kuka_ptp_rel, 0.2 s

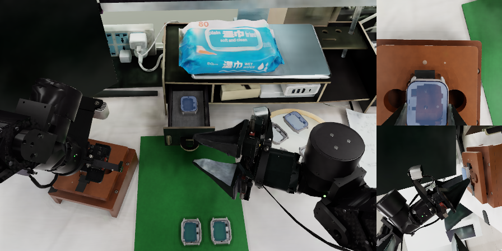R joints 25 96 39 51 -42 97, 336 -12 179, 37 92 -10, -24 -1 -97, 48. L joints -19 95 69 -38 -2 0, 377 186 88, 39 -11 -91, -30 -95 -1, 36. Camera 72 19 604, 59 -3 -80, -5 -100 0

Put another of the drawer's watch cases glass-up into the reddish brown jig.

R: GRIP(48.2)
L: GRIP(25.6)
